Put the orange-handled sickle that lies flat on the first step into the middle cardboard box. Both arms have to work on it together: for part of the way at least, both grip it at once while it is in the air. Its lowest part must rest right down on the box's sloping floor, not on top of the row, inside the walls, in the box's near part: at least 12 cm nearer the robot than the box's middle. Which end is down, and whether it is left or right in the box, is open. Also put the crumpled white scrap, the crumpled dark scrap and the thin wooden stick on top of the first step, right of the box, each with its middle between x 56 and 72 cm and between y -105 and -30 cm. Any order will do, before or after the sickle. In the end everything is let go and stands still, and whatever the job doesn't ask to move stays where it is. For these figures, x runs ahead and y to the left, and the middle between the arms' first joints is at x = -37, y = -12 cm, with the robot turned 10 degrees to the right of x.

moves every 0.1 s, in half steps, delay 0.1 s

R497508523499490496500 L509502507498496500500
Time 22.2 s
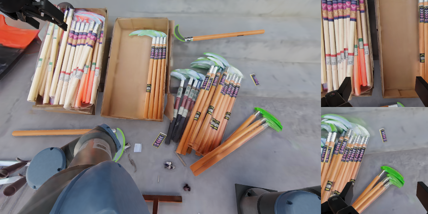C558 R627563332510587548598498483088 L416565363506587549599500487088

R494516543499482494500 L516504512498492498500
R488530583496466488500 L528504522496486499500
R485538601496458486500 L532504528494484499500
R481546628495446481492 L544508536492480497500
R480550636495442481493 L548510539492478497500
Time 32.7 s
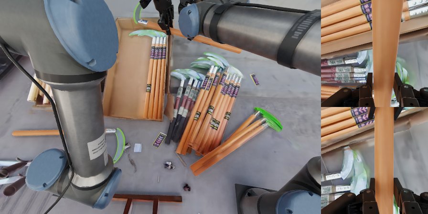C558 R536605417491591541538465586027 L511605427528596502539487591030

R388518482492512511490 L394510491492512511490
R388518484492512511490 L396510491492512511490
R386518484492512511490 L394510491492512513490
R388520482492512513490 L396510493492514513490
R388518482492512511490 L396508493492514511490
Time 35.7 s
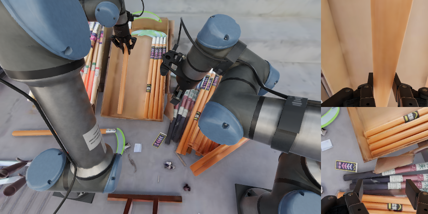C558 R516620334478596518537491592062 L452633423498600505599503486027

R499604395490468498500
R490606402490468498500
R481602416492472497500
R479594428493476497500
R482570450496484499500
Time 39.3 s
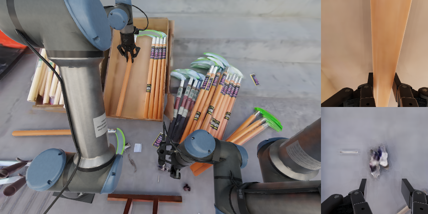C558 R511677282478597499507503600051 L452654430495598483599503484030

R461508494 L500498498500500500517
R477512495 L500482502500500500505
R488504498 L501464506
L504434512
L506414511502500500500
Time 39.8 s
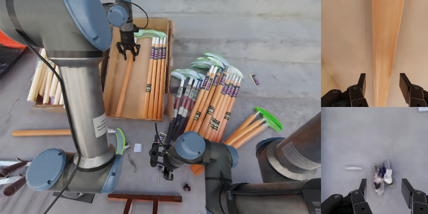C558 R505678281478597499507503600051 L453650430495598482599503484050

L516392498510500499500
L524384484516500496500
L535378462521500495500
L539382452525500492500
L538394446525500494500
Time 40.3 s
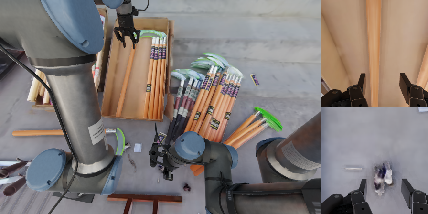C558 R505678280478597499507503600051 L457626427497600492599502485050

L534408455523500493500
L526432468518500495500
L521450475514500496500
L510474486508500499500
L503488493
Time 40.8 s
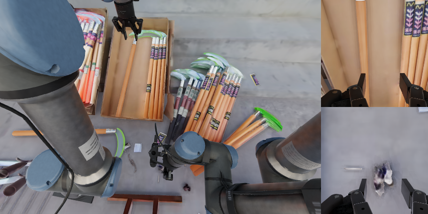C558 R505678280478597499507503600051 L464609419501600508599500485050

hold
hold
hold
R498512500500496500500
R496524501498494500500
R496530499498494500500
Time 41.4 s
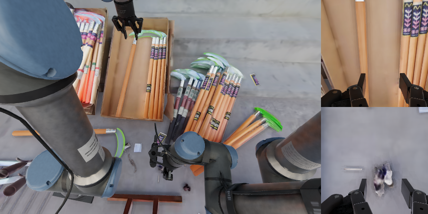C558 R505679280477597499506503600051 L464608418501600509599500485050

R498526500
R498520500
R500518500
R500510498500498500460
R502504498500498500460
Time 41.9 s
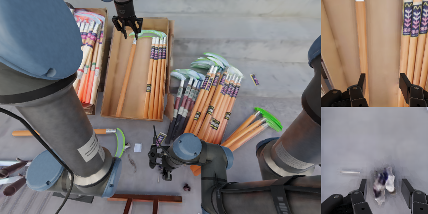C558 R504684280477597498504504600051 L464608418501600509599500485050

R502502498500498500460
R502502500500500500465
R502502500500500500469
R504502499500500498469
R502502500500500498469
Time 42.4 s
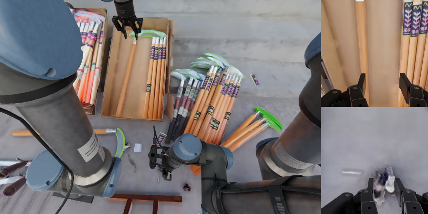C558 R504684280477597498504503600032 L464608418501600509599500485050

hold
hold
hold
R504478499
R504456499
R505418503
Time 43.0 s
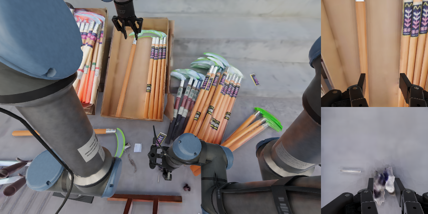C558 R504682280478597497504503600032 L464608418501600509599500485050

R505400507500502502490
R515386534503510504490
R525390557505516505490
R538408595507526505490
R547422614507530507490
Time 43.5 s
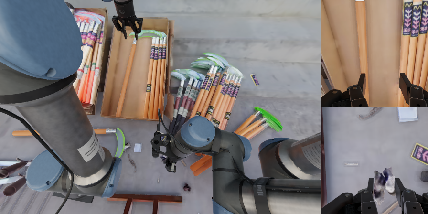C558 R508660287476597501510502599032 L464608418501600509599500485050

R554436630509536507490
R554436630509536509490
R550440634509536509490
R550442636509534509490
R549448638509534507490
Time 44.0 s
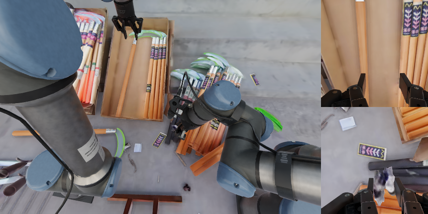C558 R519645316472595514537497593032 L464608418501600509599500485050

R549454638509532505490
R545460643507532505490
R544464645507530507490
R540470648507530507490
R538474648507528507490
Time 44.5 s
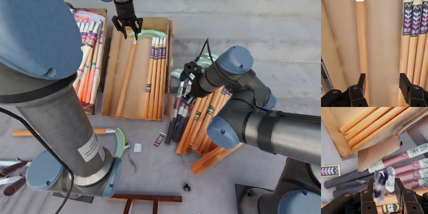C558 R530635348473592527559494581032 L464608418501600509599500485050

R538478648507528505490
R538478648507528505490
R536480648507528505490
R536480650507528505490
R538480650507528505490
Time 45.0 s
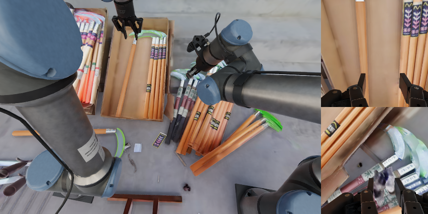C558 R538630382476589538575493565032 L464608418501600509599500485050

R538478650507528505490
R540480648507528505490
R538482648507528505490
R540482648507528507490
R538482650507528507490
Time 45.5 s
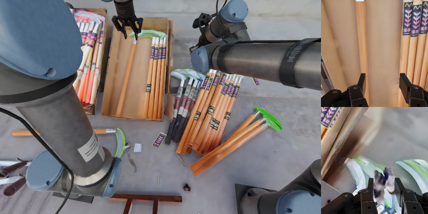C558 R546625416481586547588493547032 L464608418501600509599500485050

R540480648507528505490
R538482648507528505490
R540480648507528505490
R540482648507528505490
R538488644505524505490
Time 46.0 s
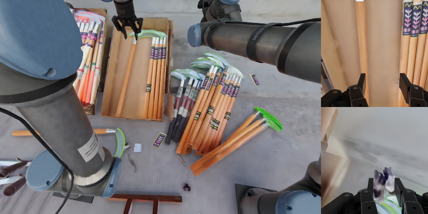C558 R554620450489582556596496526032 L464608418501600509599500485050

R537498638505522505490
R533514627505516503490
R529526617502512502490
R525542603500506500490
R523548598
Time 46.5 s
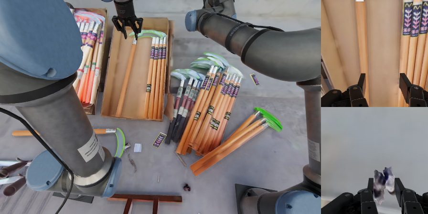C558 R561621479494580560599498513032 L464608418501600509599500485050

R519552586
R518550580
R512546555
R507540533
R504526512
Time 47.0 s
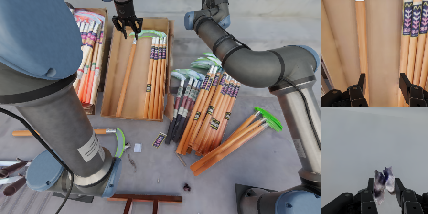C558 R564631496495580559599498512032 L464608418501600509599500485050

R505512505
R504504501
R504504501
R502504500
R504504499
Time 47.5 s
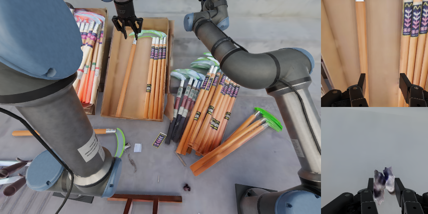C558 R565633497495580559599498512032 L464608418501600509599500485050

hold
hold
hold
hold
R500498500500500500522
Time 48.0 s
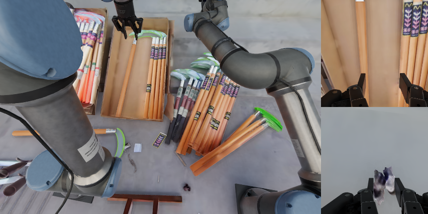C558 R565634497495580559599498512032 L464608418501600509599500485050

R500500500500500500522
R500498500500500500522
R500500500500500500516
R500480486
R500462472
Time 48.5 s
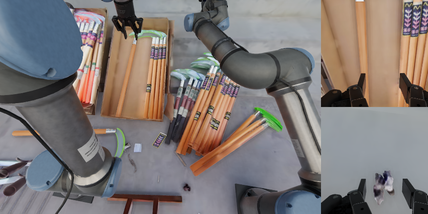C558 R565633497495580559599498512054 L464608418501600509599500485050

R498436448
R492422434
R477434402500496500500
R462452380500492498500
R449474358497488496508
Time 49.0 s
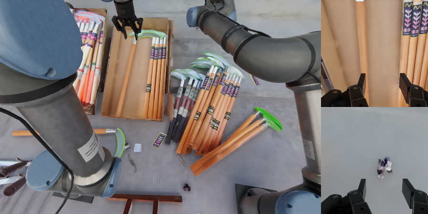C558 R563621482494581559599498513054 L464608418501600509599500485050

R446480356497488496508
R444488353495486497512
R446492352495484497500
R446498352495480495506
R448504352495478495500
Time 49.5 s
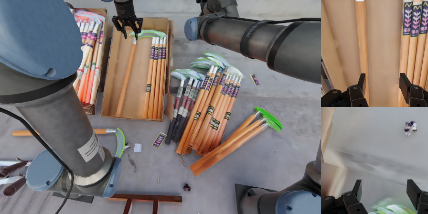C558 R552618449490583555597495524065 L464608418501600509599500485050

R448512352493474495500
R450516352491474495500
R450522354491470493500
R450526354491470493500
R452528351491468493500
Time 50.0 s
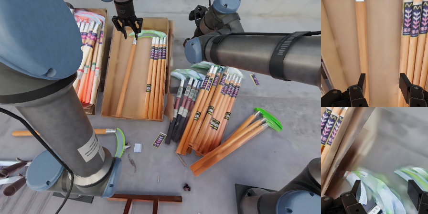C558 R541621416484587547590493544068 L464608418501600509599500485050

R452528351491468493500
R452528351491468491500
R452528353491468491500
R454530351491468491500
R454530351491468493500
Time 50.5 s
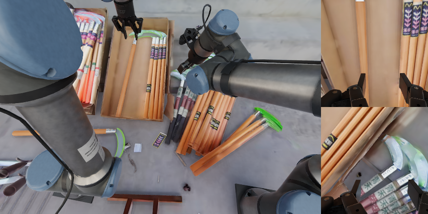C558 R530628382479591536575492565068 L464608418501600509599500485050

R448532354491468493500
R444534357491468493500
R433538362491466491500
R428544367491468491500
R415548377491468493500
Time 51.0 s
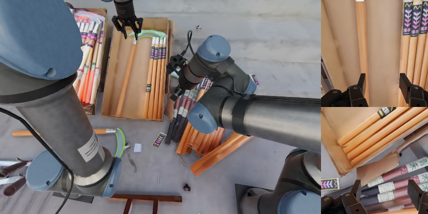C558 R517636349477594523556494583068 L464608418501600509599500485050

R410554384491470493500
R398558396491470493500
R393562403491472491500
R384564414491472493500
R379566421493474493500
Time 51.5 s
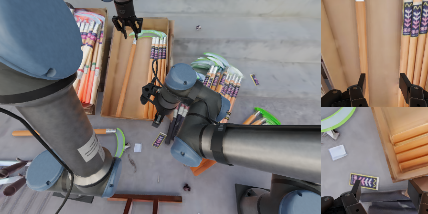C558 R495648325478597511535497594068 L464608418501600509599500485050

R378568427493474495500
R378568427493474493500
R389572436493476495500
R401578444493480495500
R430586462495488497500
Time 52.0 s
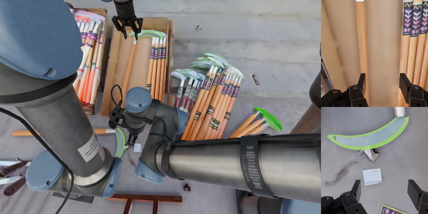C558 R468664309481598501515502599068 L464608418501600509599500485050

R448588473497492496500
R472578488
R481564495
R494536499
R498516498
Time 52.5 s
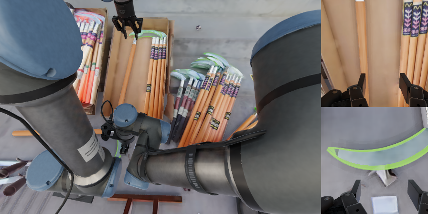C558 R459681305483599499511503599068 L464608418501600509599500485050

hold
hold
R500512498
R498524500
R498530500
R498526500
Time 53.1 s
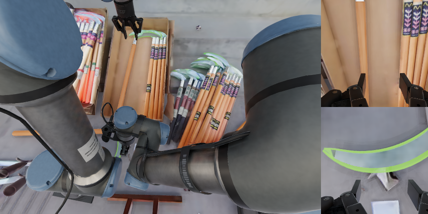C558 R459684305483599499511503599068 L464608418501600509599500485050

R498518500
R498516500
R498508500
R498504500
R498500500500500502460
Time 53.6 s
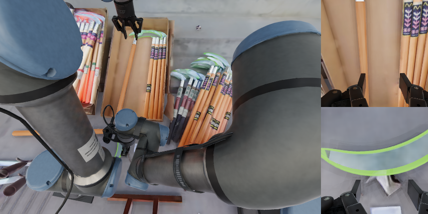C558 R458687305483599499511503599068 L464608418501600509599500485050

R500502500500500500460
R500502500500500500460
R502502500500500500460
R500502500500500500460
R502502500500500500460
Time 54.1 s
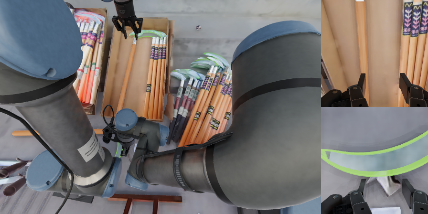C558 R458687305482598499511503599053 L464608418501600509599500485050

hold
hold
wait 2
R510494499
R518488497
R536486497
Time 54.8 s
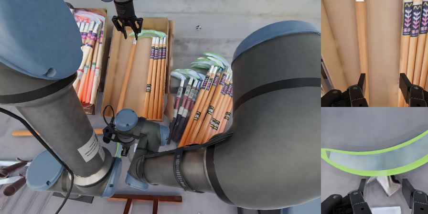C558 R459687305483598499511503599053 L464608418501600509599500485050

R546486497
R556460496
R554430496
R561398505500502502490
R567388516500506502490
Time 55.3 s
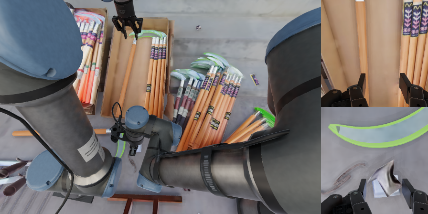C558 R470678304483599499511503599053 L464608418501600509599500485050

R578392549505518505490
R584404577507528505490
R592418600509536507490
R590420604509536507490
R591426608509536509490
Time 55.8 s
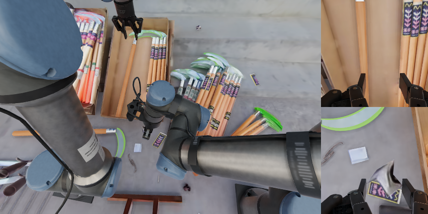C558 R488656318480598506528500596053 L464608418501600509599500485050

R591426610509536507490
R592434614509536507490
R588436618509534507490
R585446623509534507490
R583450625509532507490
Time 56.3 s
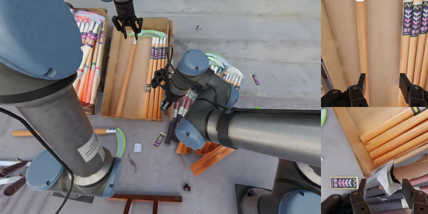C558 R509641343479596519554495584053 L464608418501600509599500485050

R582460629509532507490
R582466633509530507490
R581472636509530505490
R579476638507530505490
R577480638507528505490
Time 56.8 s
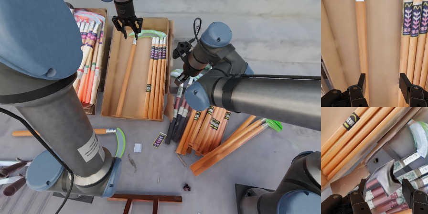C558 R527633373480593530573493568053 L464608418501600509599500485050

R579480638507528505490
R579478636509528505490
R579478638507530505490
R579480638507530505490
R579480638507528505490
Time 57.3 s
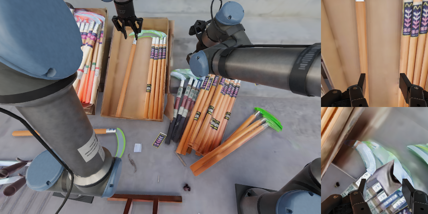C558 R545628404485591539587493550053 L464608418501600509599500485050

R579480636509528505490
R579480636509528505490
R579480636507530505490
R581480638507528505490
R581480638507528507490
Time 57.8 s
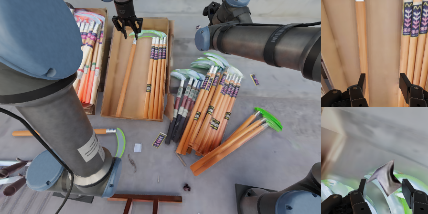C558 R563623436491588548596494529053 L464608418501600509599500485050

R581482636507528505490
R576486632507528505490
R572492631507526503490
R559508625505518503490
R550522618505514503490
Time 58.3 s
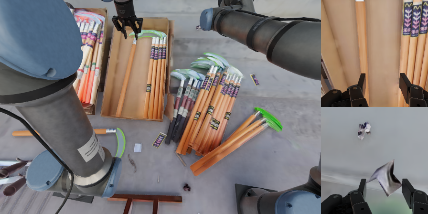C558 R579620466498585553600497508053 L464608418501600509599500485050

R536538606502506502490
R527546599
R519550590
R518550582
R512544557
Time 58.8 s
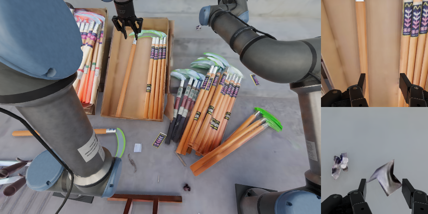C558 R586628490500584554600498504053 L464608418501600509599500485050

R505540536
R502524514
R503512506
hold
hold
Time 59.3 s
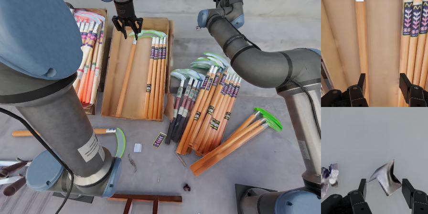C558 R587635496500584554600498504053 L464608418501600509599500485050

R502496502
R502496502
hold
hold
hold
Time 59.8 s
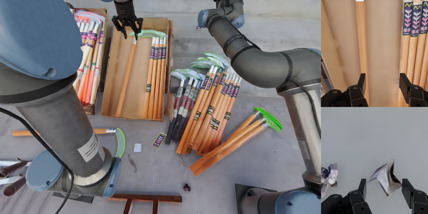C558 R588634496500584554600498504053 L464608418501600509599500485050

R500502500500502500522
R500502500500502500522
R500502500500500500522
R498500500500500500517
R498482486
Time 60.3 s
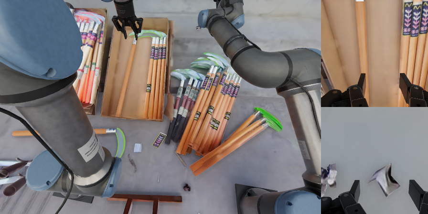C558 R588634496500584554600498503073 L464608418501600509599500485050

R500464474
R497436450
R495418440
R482430408498498500491
R467446388496496499491
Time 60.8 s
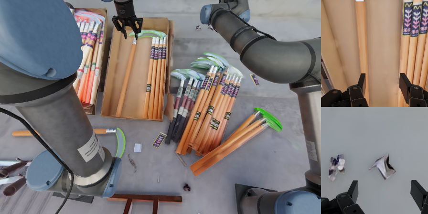C558 R587625486500584554600498503075 L464608418501600509599500485050

R454468365494494499481
R449474362496496499490
R449484358494494499482
R449486358493494497491
R451492358491492495486
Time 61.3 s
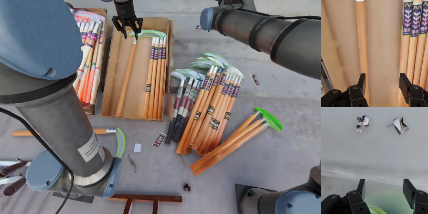C558 R577620456499587549600497507052 L464608418501600509599500485050

R450496356489492496493
R453502357487490496490
R454508355485490496495
R456516355483488494494
R458518355481488495500
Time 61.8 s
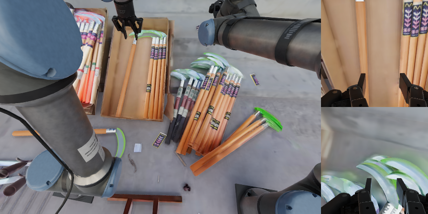C558 R566621423499592540599494515038 L464608418501600509599500485050

R461520356481486495500
R459520357481488495500
R458522355483486494500
R458522355481488495500
R460522354481486495494
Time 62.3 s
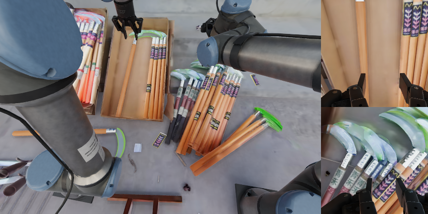C558 R557627390500597526596493525035 L464608418501600509599500485050

R459522357481488495494
R459522357483486494493
R458524355481486495500
R458524355481486495500
R458524355481488495500
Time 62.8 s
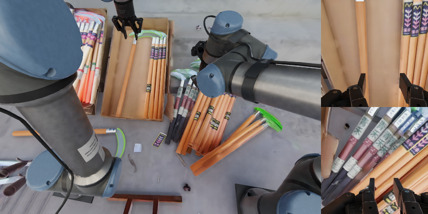C558 R548632357503599511593493537028 L464608418501600509599500485050

R459530359481488495500
R459536360481488495500
R456548365483488496495
R454554365485488496495
R453564372485488496495
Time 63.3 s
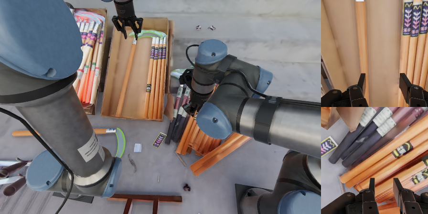C558 R538641325507600497589495546026 L464608418501600509599500485050

R451570376485488496500
R452576384485490496500
R455580387485492496500
R468584408489494496500
R479586426492494497500
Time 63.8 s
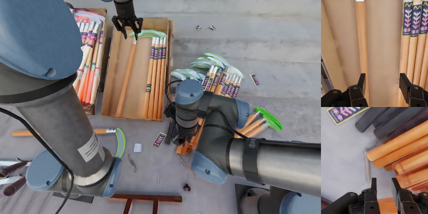C558 R528658298511598486585498553023 L464608418501600509599500485050

R493582453
R499578466
R503566481
R504556485
R503530493
